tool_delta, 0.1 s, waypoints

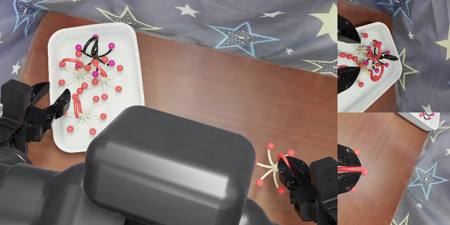R 269 965 97, -21 76 62, 95 1 31, 8. L -273 977 272, 25 67 70, 94 0 -34, 42. Camera 1179, 0 98 22, 100 0 0

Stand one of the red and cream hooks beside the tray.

R430538531497498502492 L500500500500500500500
